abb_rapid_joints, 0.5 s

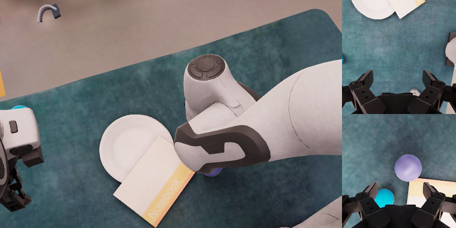R joints 14 -10 2 -163 0 147 111, 316 -164 91, -12 -4 -99, -64 77 5, 79. L joints -1 -40 -1 -154 0 112 45, 323 239 297, -4 1 -100, -100 2 4, 85. Camera 41 44 988, 40 -16 -90, -37 -93 0
T_ROB_R: MoveAbsJ [13.5,-9.6,2.1,-163.3,0.2,146.5,110.5], vmax, fine, tool0;
T_ROB_R: g_MoveTo 78.8;
T_ROB_L: MoveAbsJ [-0.9,-40.0,-1.1,-153.7,-0.3,111.6,44.6], vmax, fine, tool0;
T_ROB_L: g_MoveTo 85.0;

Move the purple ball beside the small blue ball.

T_ROB_R: MoveAbsJ [14.2,-11.8,2.5,-165.0,0.8,143.6,110.9], vmax, fine, tool0;
T_ROB_R: g_MoveTo 85.0;
